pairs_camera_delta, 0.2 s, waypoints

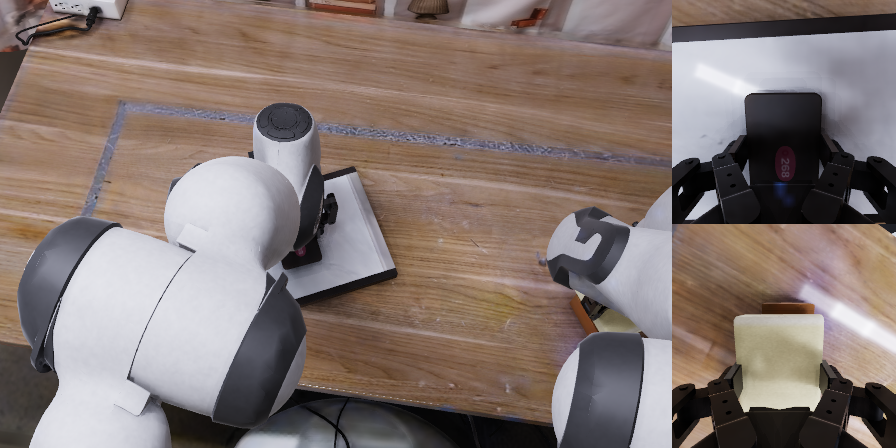R 418 119 1123, 1 45 89, -93 34 -16, 62. L -66 19 1213, -1 44 90, 96 -25 13, 62. Camera 1131, 0 -45 -90

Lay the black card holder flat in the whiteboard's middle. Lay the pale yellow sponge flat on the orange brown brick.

R: position x=-1 y=+6 z=-1 rotation rx=+0.0 ry=-1.0 rz=-0.8 grip=-40 | L: position x=+1 y=+0 z=-1 rotation rx=-0.1 ry=+0.0 rz=+0.0 grip=-40
